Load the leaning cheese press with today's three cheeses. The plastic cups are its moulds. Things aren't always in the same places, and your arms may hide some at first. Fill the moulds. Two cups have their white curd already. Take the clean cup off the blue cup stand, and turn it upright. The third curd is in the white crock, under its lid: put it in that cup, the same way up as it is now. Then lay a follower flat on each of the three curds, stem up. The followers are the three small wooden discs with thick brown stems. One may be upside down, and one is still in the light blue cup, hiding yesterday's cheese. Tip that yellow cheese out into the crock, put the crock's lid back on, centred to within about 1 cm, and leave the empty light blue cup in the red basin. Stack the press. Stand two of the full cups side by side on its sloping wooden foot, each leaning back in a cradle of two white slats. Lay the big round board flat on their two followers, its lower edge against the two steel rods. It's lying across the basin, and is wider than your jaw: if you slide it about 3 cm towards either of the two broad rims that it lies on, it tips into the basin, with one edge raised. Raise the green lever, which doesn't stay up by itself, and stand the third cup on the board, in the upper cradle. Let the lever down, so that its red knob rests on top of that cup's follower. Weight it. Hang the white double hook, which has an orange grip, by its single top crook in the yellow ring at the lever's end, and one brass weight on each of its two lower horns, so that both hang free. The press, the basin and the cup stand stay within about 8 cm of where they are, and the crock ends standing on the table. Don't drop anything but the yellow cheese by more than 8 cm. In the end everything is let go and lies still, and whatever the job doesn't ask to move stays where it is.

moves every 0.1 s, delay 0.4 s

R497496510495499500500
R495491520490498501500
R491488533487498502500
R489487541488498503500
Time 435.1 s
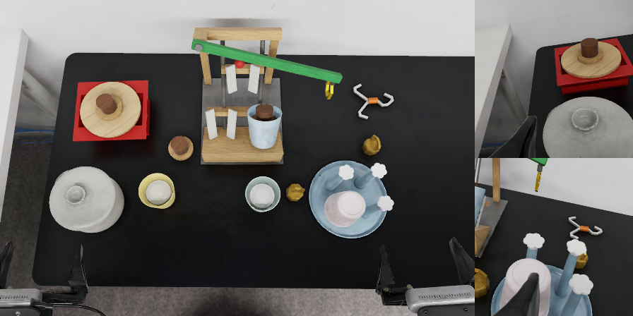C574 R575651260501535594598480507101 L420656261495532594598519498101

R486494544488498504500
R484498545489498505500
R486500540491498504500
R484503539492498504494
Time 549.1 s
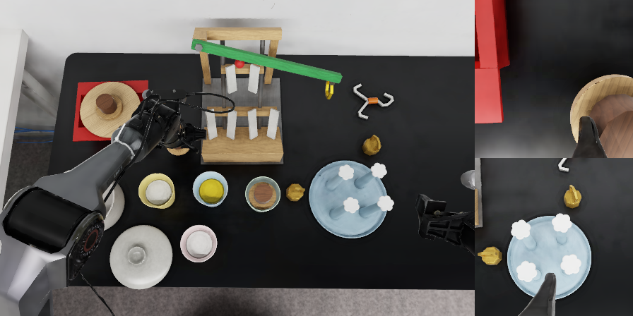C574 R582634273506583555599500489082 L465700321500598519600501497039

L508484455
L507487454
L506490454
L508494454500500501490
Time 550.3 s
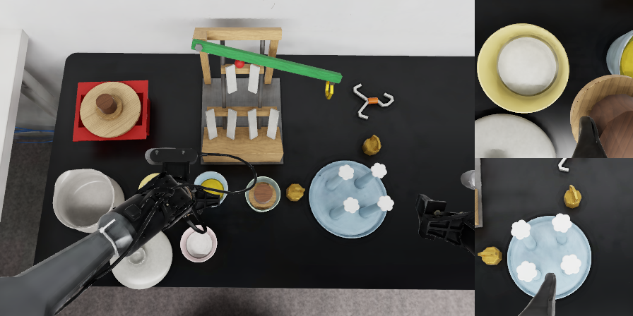C574 R582634273506583555599500489082 L472682283498598518600502496039

L507504479
L506504482
L505503485
L504502487
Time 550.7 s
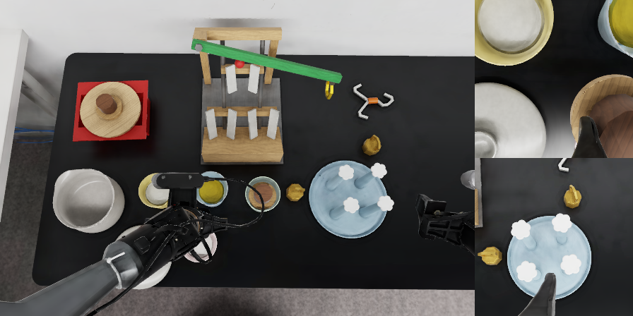C574 R582634273506583555599500489082 L476683272499598519600502497039

L503502488499500499490
L503502489
L502502489
L503502488
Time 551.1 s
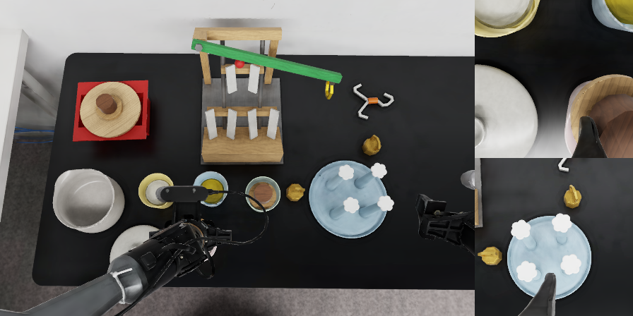C574 R582634273506583555599500489082 L478685267499598519600501498039

L502501490
L501500493
L500500496
L500499496
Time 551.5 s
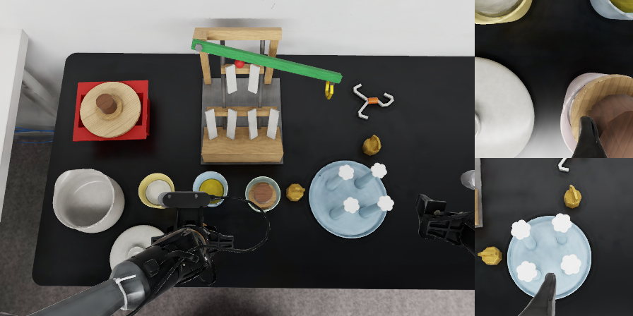C574 R582634273506583555599500489082 L479686264500598518600501497039

L500499496
L500500496
L500500496
L500500496
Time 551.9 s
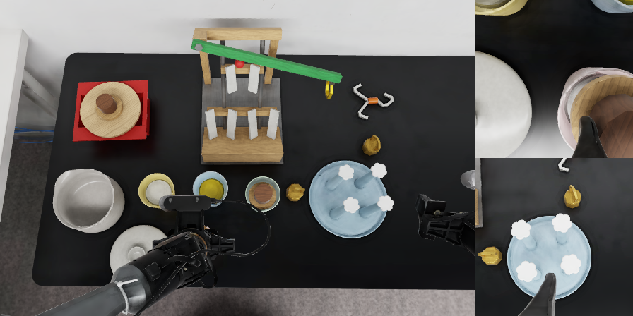C574 R582635273506583555599500489082 L479686263500598518600500498039

L500499496
L500500496
L499500497
L499500497
L499499497
L500499498
L500499498
L500500498
L500500498
L500500498
L500500498
L500499498
L500500498
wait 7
L500506500
L500512500
L500513500
L499515500
L498514500
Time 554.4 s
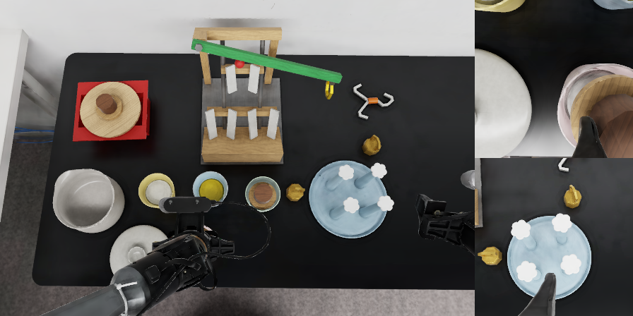C574 R582635273506583555599500489082 L479686262500598518600500497039

L498514500
L498512500
L498512500
L498512500
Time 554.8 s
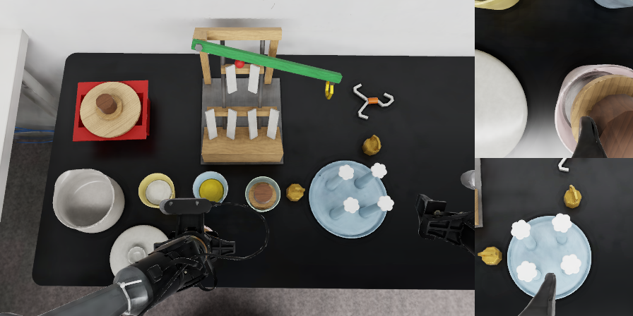C574 R582635273506583555599500489082 L479688262502598518600499498039

L498513499
L498510499
L498507500
L499505500
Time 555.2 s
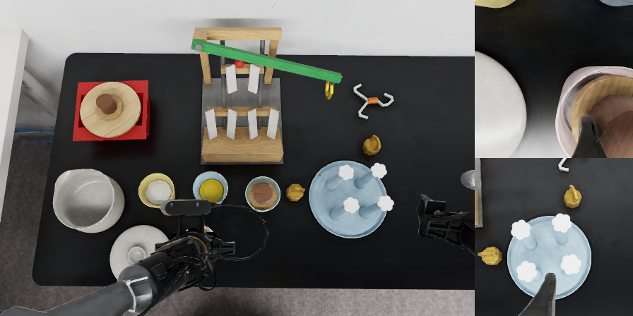C574 R582635273506583555599500489082 L479691262502598519600499498039

L498504500
L498504500
L498504500
L498504500
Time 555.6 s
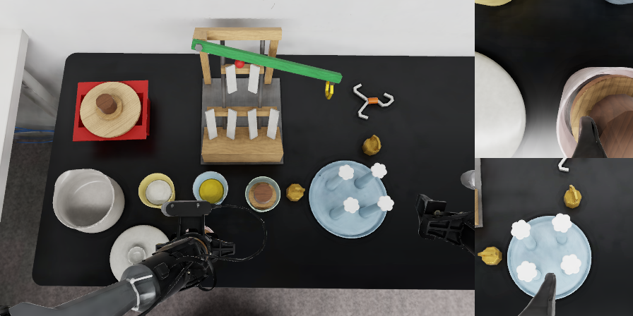C574 R582635273506583555599500489082 L479693262502598519600499498039

L498504500
L499504500
L499502500
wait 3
L500500500500500500514
L500500500500500500510
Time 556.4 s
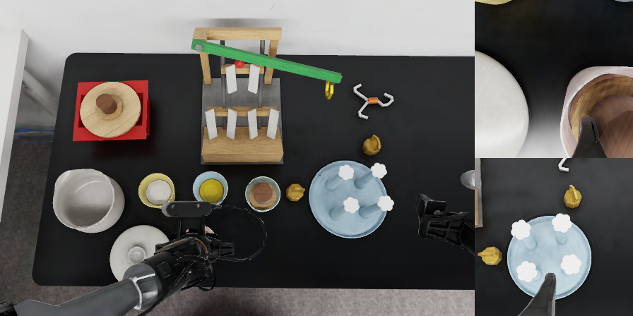C574 R582635273506583555599500489082 L479694262500598518600500498039

L500500501500500500506
hold
hold
hold
hold
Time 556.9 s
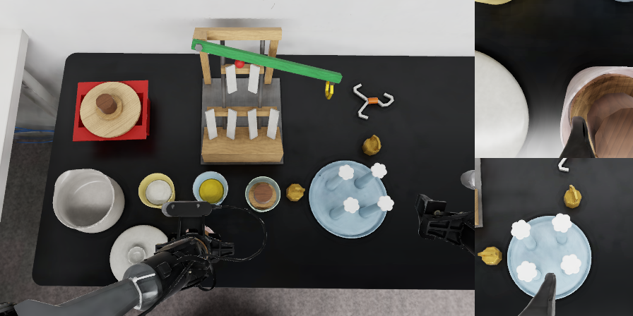C574 R582635273506583555599500489082 L479694262500598518600500498048

hold
L500486498
L499472496
L494463504500499501500
L489461512
L483471523499498503500
L478479531499497503500
L477485533499497503500
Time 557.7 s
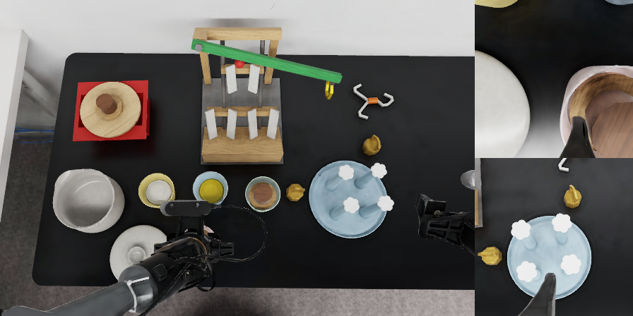C574 R582635273506583555599500489082 L479692262501598519600500497048

L477488535499498503500
L477491535498498503500
L476494536498499503500
L483497523498499502500
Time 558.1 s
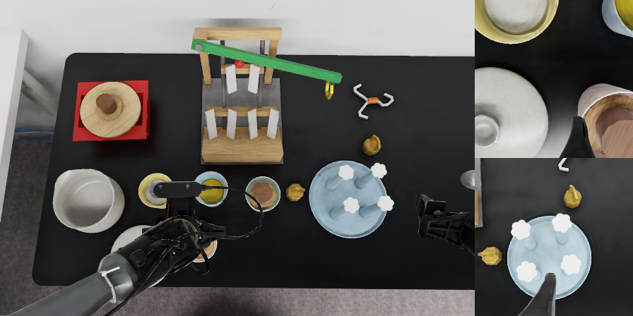C574 R582635273506583555599500489082 L475682269498598519600502498048

L483498523
L481498527498499502500
L478497534497499502500
L483497524
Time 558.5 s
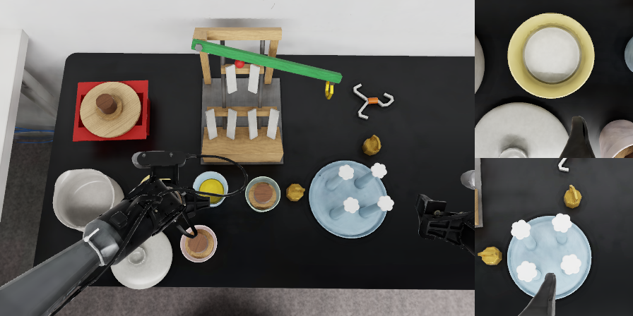C574 R582635273506583555599500489082 L467679282495598519600505500048

L483498523
L481498526
L477498533
L482498523
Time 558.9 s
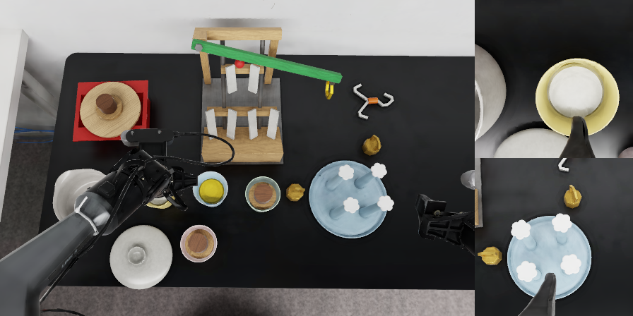C574 R582635273506583555599500489082 L462679291493598518600507501048

L482498523498500500504
L480498526
L477498532
L482498522
